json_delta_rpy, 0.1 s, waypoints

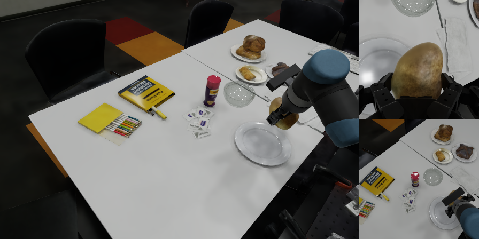R 467 -79 120, 25 -40 -88, -12 -92 38, 77. Camera 253 530 608, 54 -46 -71, -59 -81 7

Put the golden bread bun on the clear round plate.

{"arm": {"position": {"x": -0.8, "y": 0.6, "z": -20.1}, "rotation": {"roll": 0.3, "pitch": 0.5, "yaw": -0.3}}}
